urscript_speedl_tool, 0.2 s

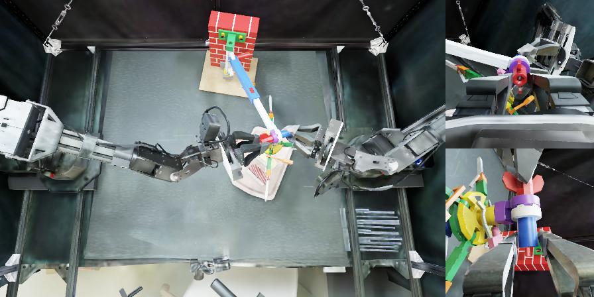R 167 614 187, -88 27 40, -13 -93 35, 18. L 105 617 165, 95 1 32, 27 -58 -77, 17. Camera 877, 1 97 23, 100 -1 0

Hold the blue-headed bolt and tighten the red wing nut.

speedl(in_tool([0.000, 0.000, 0.000, 0.00, 0.00, 0.00]), a=5) # right
rq_move(255) # right
speedl(in_tool([0.000, 0.000, 0.000, 0.00, 0.00, 0.06]), a=5) # left
rq_move(255) # left
